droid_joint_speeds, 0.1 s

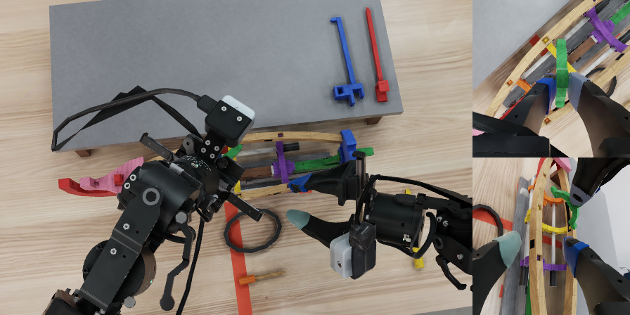R joints 20 50 -63 78 -18 -3 47, 250 -75 131, 34 87 -36, 70 2 71, 42. L joints -22 -13 37 93 -22 -3 67, 310 10 138, 37 -33 -87, -66 -75 0, 10. Camera 130 14 824, 26 -3 -97, -12 -99 0

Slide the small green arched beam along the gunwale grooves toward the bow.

[0.09, -0.17, -0.05, -0.24, -0.11, -0.03, 0.15, 0.59, 0.00, 0.00, 0.00, 0.00, 0.00, 0.00, 0.00, 1.00]
